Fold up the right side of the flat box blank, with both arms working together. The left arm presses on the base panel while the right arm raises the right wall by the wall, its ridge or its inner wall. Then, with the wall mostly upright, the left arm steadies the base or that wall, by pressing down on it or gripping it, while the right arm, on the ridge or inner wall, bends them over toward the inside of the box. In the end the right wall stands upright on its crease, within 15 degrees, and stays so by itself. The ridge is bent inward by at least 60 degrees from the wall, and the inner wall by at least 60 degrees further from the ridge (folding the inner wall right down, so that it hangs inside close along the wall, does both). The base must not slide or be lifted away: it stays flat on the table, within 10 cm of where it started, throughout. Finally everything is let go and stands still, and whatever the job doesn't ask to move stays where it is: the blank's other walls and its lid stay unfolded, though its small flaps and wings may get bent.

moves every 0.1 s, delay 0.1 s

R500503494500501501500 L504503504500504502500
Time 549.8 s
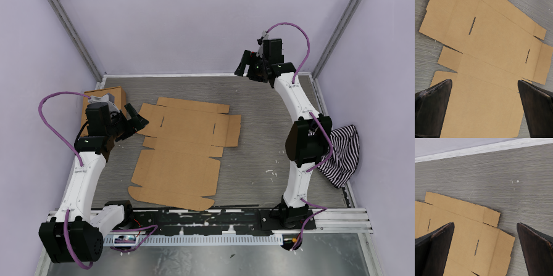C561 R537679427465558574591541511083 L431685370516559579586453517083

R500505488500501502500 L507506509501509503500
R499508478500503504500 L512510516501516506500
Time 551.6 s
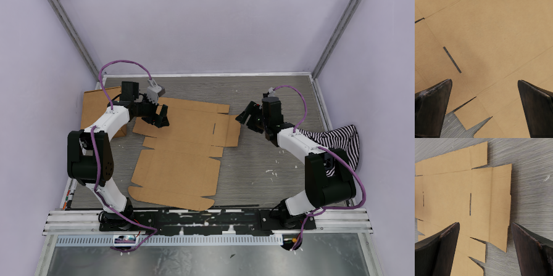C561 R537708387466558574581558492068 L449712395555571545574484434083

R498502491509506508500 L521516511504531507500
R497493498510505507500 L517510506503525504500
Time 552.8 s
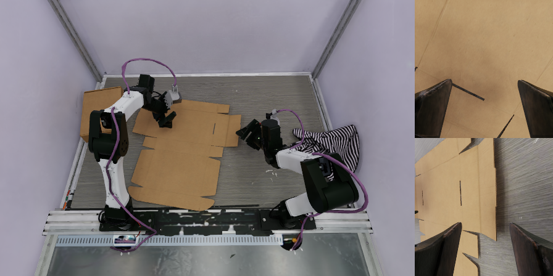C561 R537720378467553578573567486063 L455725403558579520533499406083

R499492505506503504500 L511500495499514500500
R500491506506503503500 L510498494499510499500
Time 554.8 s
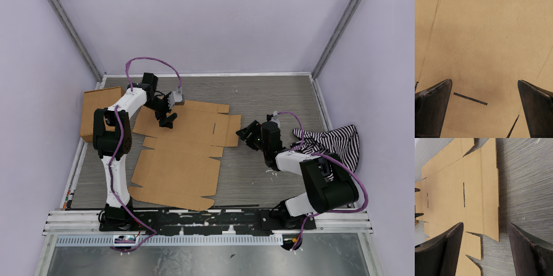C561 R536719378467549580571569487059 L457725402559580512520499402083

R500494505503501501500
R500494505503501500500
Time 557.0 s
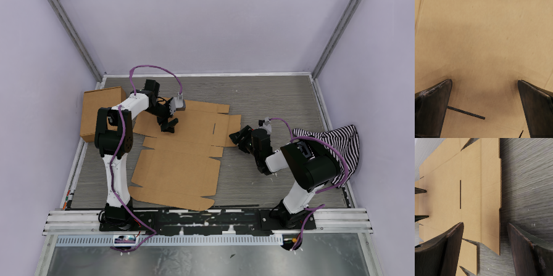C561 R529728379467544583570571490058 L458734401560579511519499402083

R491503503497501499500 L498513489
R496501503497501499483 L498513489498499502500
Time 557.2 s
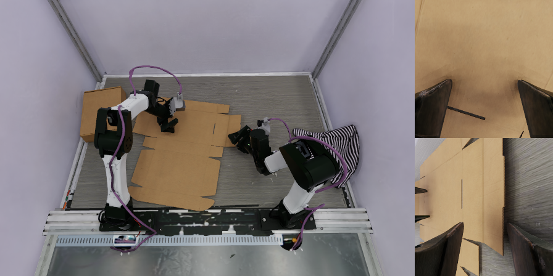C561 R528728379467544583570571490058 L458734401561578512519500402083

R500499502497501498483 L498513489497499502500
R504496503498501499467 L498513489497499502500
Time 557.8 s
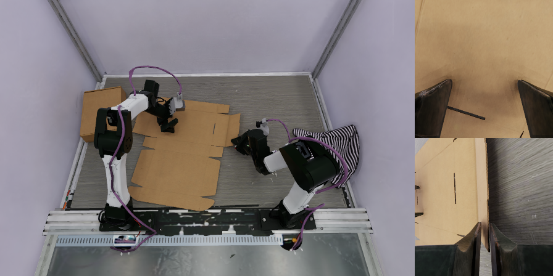C561 R527729377467549581571570487007 L458734401561578512519500402083

R504492506 L497513489497499503500
R503488506501501494500 L497513490497499503500
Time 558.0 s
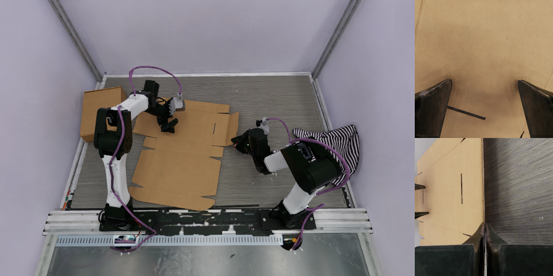C561 R527728377466548581570570488002 L458733401561578512519501402083

R501484506500502489500 L498513490497499503500
R498477507499502481500 L497513490497499503500
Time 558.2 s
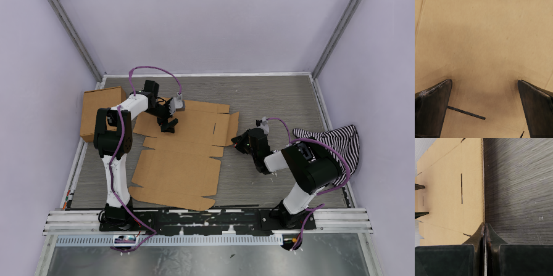C561 R527727378466548581571569488002 L458733401562578513519501402083

R496474508499503475500 L497513490497499503500
R493471508499504472500 L497513490496499503500
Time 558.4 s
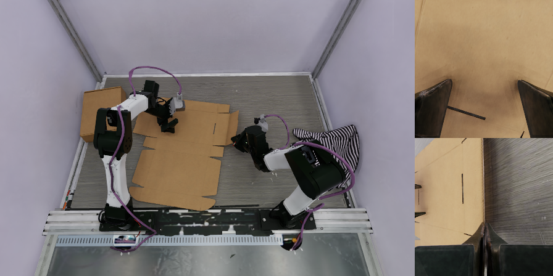C561 R526725378470552580577563488002 L459733401562578513519501402083

R491468509500504471500 L497513490496499503500
R487465509501503472500 L497513490496499503500
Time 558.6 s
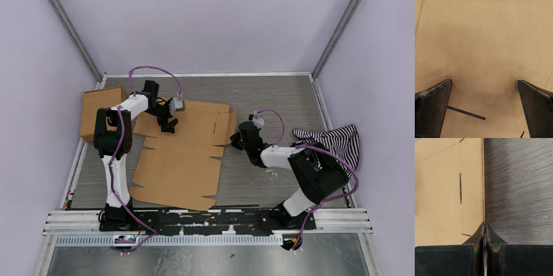C561 R524723378481559578587547486002 L459733401562578513519501402083

R483462510502503473500 L497513490497499503500
R480465511502503473500 L497513490497499503500
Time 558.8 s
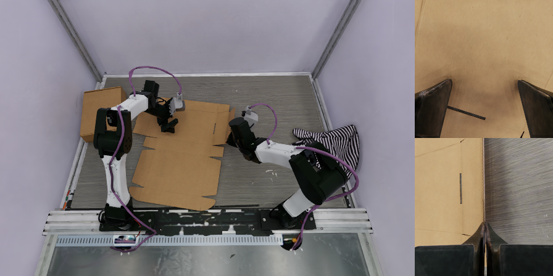C561 R522719378487561578592538486002 L459733401562578513519501402083

R480472511501503471500 L497513490496499503500
R484481509500503468500 L497513489496500503500
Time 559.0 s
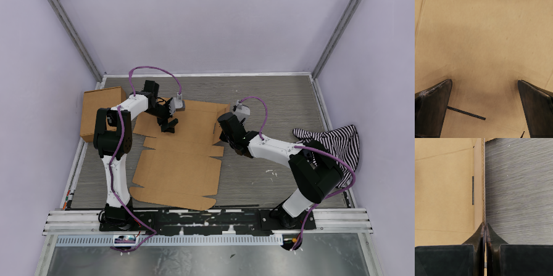C561 R516713380492561579595529487002 L459733401562577513520501402083

R490486506499503465500 L497513489496500503500
R493488505499503464500 L497513490497500503500
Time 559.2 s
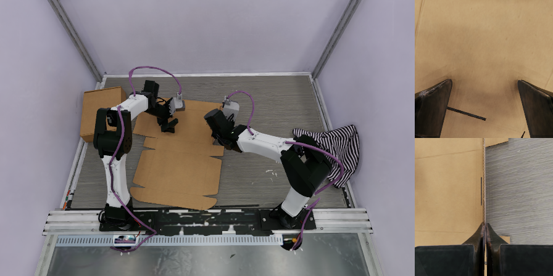C561 R509711382501562578598514488002 L459733401562577513520501402083

R494489505499503464500 L497513491497500503500
R502490503500503472500 L497513490497500503500
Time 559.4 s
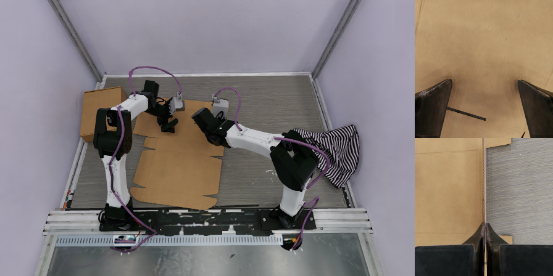C561 R504711383509563577599500488002 L459733401562577513520501402083

R504490503501503472500 L497513490497500503500
R507490502501503472500 L497513490496500503500
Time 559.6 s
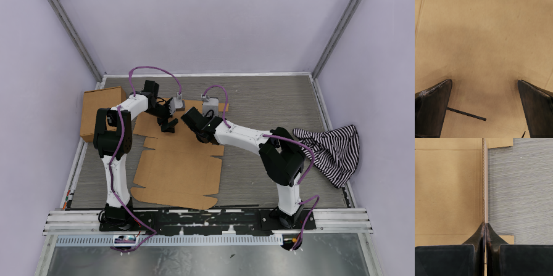C561 R503711383514563577599493488002 L459733401562577513520501402083

R504490503501502474500 L497513490496500503500
R504490502502502474500 L497513490496500503500
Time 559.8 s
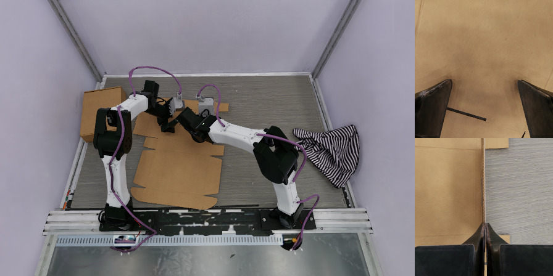C561 R501711383520562576598483488002 L459733401562577513520501402083

R507490501502501473500 L497513491497500503500
R508490502501501474500 L497513491497500503500
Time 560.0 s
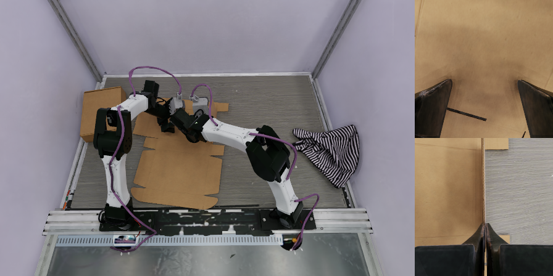C561 R500711384525560576596475488002 L459733401562577513520501402083

R507491501501501472500 L497513491497500503500
R508491501501501470500 L497513491497500503500
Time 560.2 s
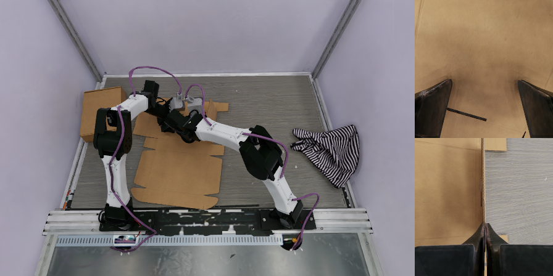C561 R498712384530558575594466489002 L459733401562577513520501402083

R510490501501501473500 L497513490497500503500
R512490500502500474500 L497513490497500503500
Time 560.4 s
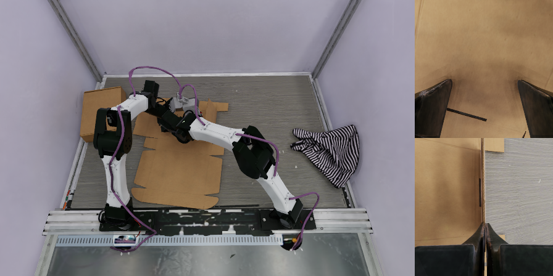C561 R496712384535556575590457490002 L459733401562577513520501402083

R514490499501500475500 L497513490497500504500
R513489500502500479500 L497513490496500504500
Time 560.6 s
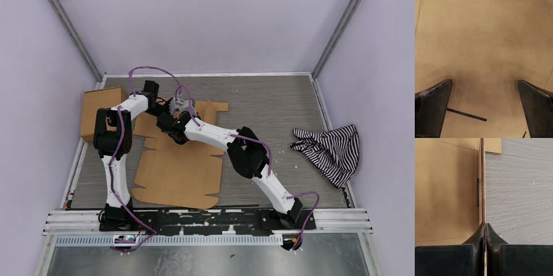C561 R496713384540553575586450490002 L459733401562577513520501402083

R512489500502500483500 L496513490496500504500
R513488499502500487500 L496513491497500504500
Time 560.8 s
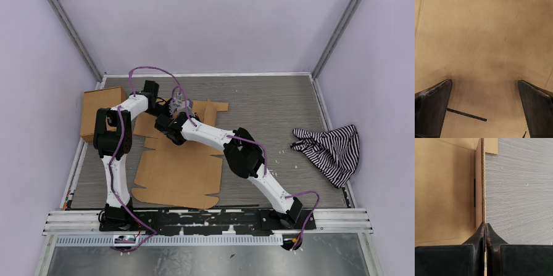C561 R496713384542551575583445490002 L459733401562577513520501402083

R512489500502500490500 L496513491497500504500
R510489501502500491500 L497513491497500504500
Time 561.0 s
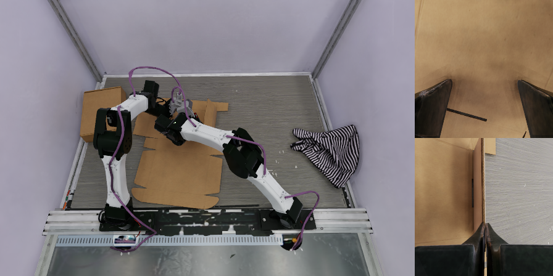C561 R497713384543550575582443490002 L459733401562577513520501402083

R509489501502500491500 L497513491497500504500
R509489501502500491500 L496513491497500504500
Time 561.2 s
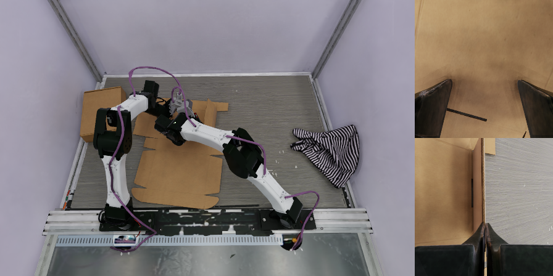C561 R497713384544550575582443490002 L459733401562577513520501402083

R509489501502500492500 L496513491497500504500
R509489501502500492500 L497513491497500504500
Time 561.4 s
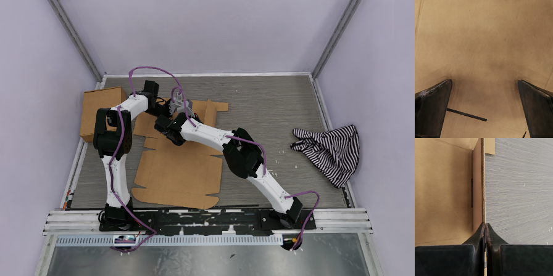C561 R497713384544550575581443490002 L459733401562577513520501402083

R509489501502500492500 L496513491497500504500
R509489501502500492500 L496513491497500504500
R509489501502500492500 L497513491497500504500
R509489501502500492500 L496513491497500504500
R509489501502500492500 L496513491497500504500
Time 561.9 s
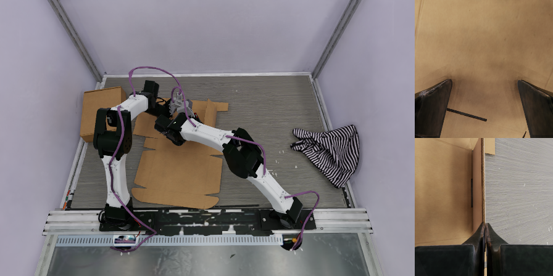C561 R497713384544549575581442490002 L459733401562577513520501402083

R508489501502500493500 L497513491497500504500
R506490501503500494500 L497513491497500504500
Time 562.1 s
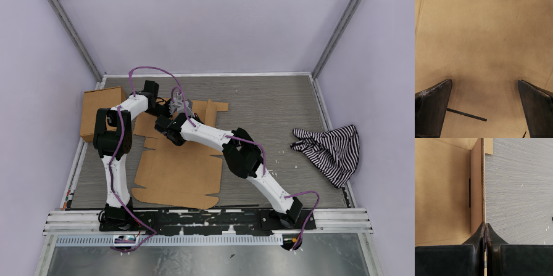C561 R498713384545549575580441491002 L459733401562577513520501402083

R504491501503500496500 L496513491497500504500
R503491502503500497500 L496513491496500504500
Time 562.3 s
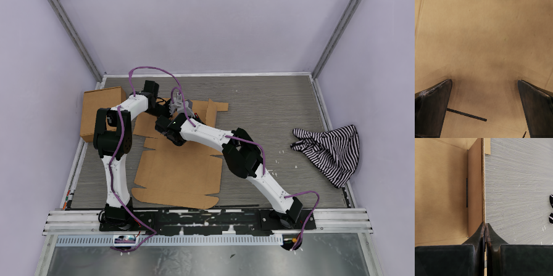C561 R498712384546548575579439491002 L459733401562577513520501402083

R502492502503500498500 L496513491497500504500
R502492502503500498500 L496513491497500504500
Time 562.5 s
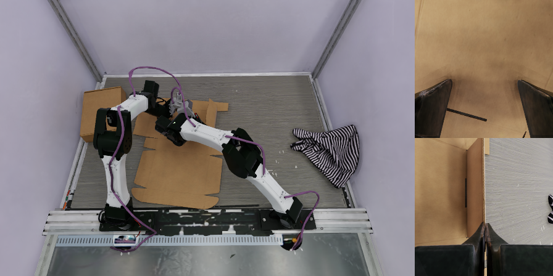C561 R499712384546548575578438491002 L459733401562577513520501402083

R502492502503500498500 L496513491497500504500
R502492502503500498500 L496513491497500504500
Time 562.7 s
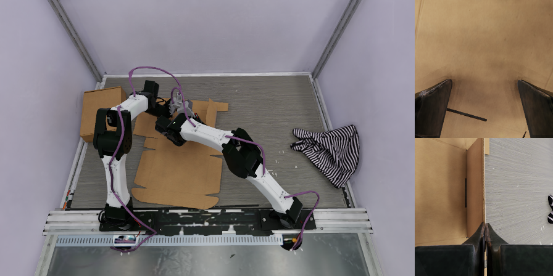C561 R499712384546547575578438491002 L459733401562577513520501402083

R502492502503500498500 L496513491497500504500
R502492502503500498500 L496513491497500504500
R502492502503500498500 L496513491497500504500
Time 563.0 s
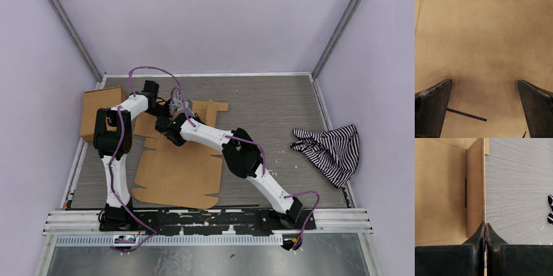C561 R499712384546547575578438491002 L459733401562577513520501402083

R501492502 L496513491497500504500
R501493502 L496513491497500504500
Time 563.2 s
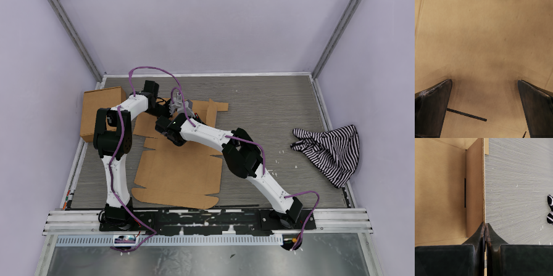C561 R499712384547547575578438491002 L459733401562577513520501402083

R500493502 L496513491497500504500
R500493502 L496513491497500504500
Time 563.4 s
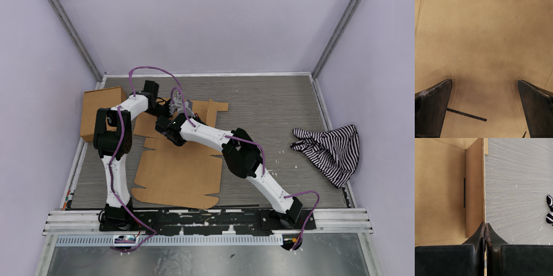C561 R499712384547547575577437491002 L459733401562577513520501402083

R500493502 L496513491497500504500
R500493502 L496513491497500504500
R500493502 L496513491497500504500
R500493502503500500529 L496513491497500504500
R500493502502500500529 L496513491497500504500
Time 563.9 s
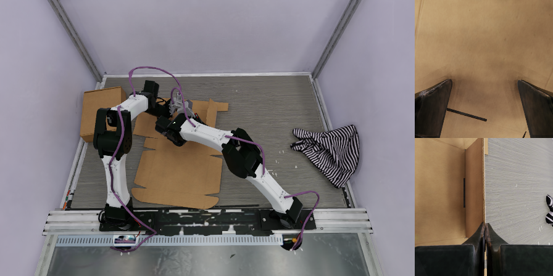C561 R499712384547546575577437490004 L459733401562577513520501402083

R499495501501500501524 L496513491497500504500
R498502498498500503500 L496513491497499504500
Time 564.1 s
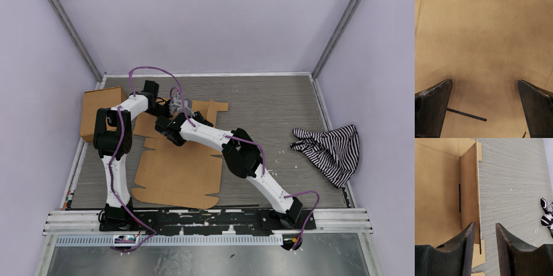C561 R500709385548541577575436487029 L459733401562577513520501402083

R497506496496500503500 L496513491497500504500
R497508495495500504500 L496513491497500504500
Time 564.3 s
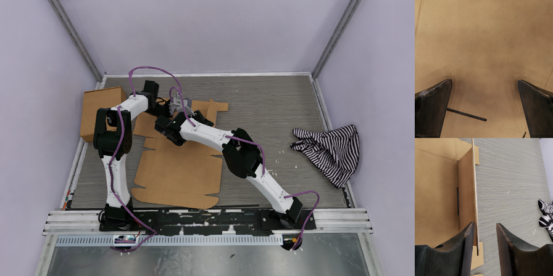C561 R500708386549540578575435486030 L459733401562577513520501402083

R496509495495500504500 L496513491496500504500
R490513498496499510500 L496513491496500504500
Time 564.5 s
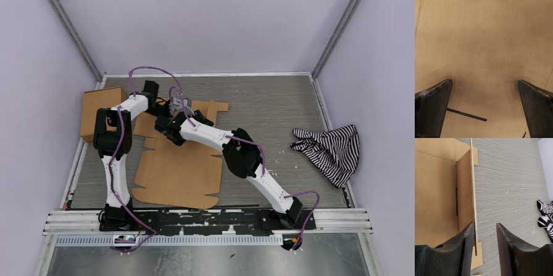C561 R500707386549539578574435486030 L459733401562577513520501402083

R483515501496498515500 L496513491497500504500
R477517503497498520500 L496513491496500504500
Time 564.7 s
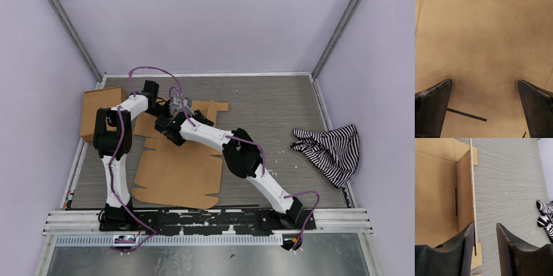C561 R500707386549539578575435486030 L459733401562577513520501402083

R474519503497497524500 L496513491496500504500
R473521500496497529500 L496513491497500504500
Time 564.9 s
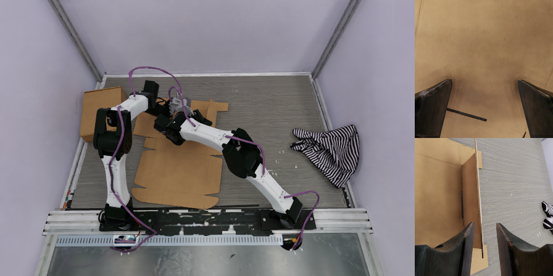C561 R498709387547539579578439485030 L459733401562577513520501402083

R474522497496497534500 L497513491497500504500
R474521496495497538500 L496513491496500504500
